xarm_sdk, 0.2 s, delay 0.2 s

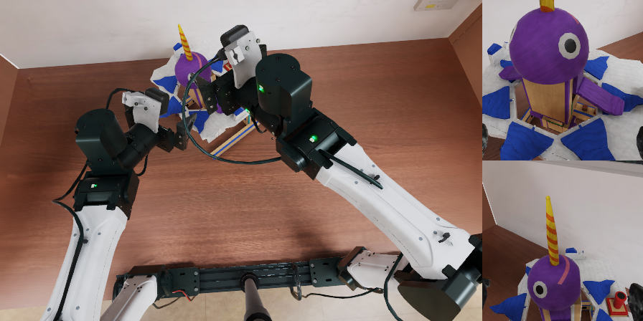R 404 55 383, 80 57 -20, 58 -81 -1, 96. L 378 162 280, 81 -50 -32, -53 -85 0, 96. Camera 72 31 786, 32 -2 -95, -7 -100 0
right.set_servo_cartesian([403.5, 54.5, 383.4, -177.9, -78.4, 33.3])
right.set_gripper_position(841)
left.set_servo_cartesian([378.1, 161.9, 279.7, -179.8, -71.6, -31.8])
left.set_gripper_position(841)

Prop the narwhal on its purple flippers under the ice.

right.set_servo_cartesian([406.0, 58.3, 371.0, -177.5, -76.6, 32.9])
right.set_gripper_position(849)
left.set_servo_cartesian([378.0, 161.8, 279.7, -179.9, -71.6, -31.8])
left.set_gripper_position(847)
